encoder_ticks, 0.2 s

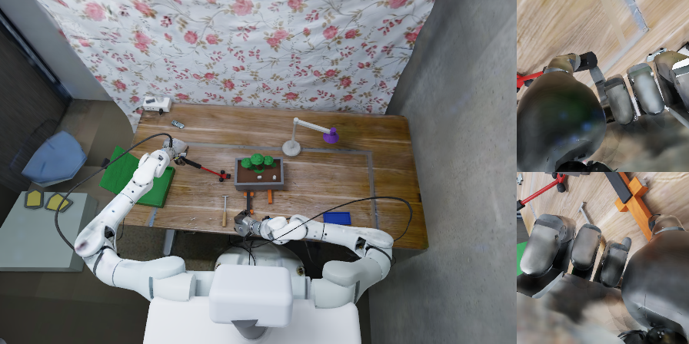R joints -14 -51 -81 -133 -89 25 32, 344 53 49, 38 -5 -92, -4 -100 3, 32, tips 30 -138 245, 30 -181 245, 29 -143 144, 51 -139 138, 63 -148 117. L joints 18 77 49 -104 27 8 -33, 604 358 149, 0 12 -99, 100 4 0, 17, tips -41 155 227, -40 183 227, -14 157 133, 6 159 130, 24 168 117. Camera -83 -30 1392, 45 3 -89, 4 -100 -1
1886,1463,1124,530,1037,2329,2412,32,30,-138,245,30,-181,245,29,-143,144,51,-139,138,63,-148,117,2257,2922,2604,867,2355,2137,1668,17,-41,155,227,-40,183,227,-14,157,133,6,159,130,24,168,117

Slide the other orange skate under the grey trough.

1866,1473,1107,568,997,2316,2384,31,30,-138,245,30,-181,245,29,-143,144,51,-139,138,63,-149,117,2264,2900,2613,850,2373,2168,1665,0,-41,155,227,-40,183,227,-14,157,133,6,159,130,24,168,117
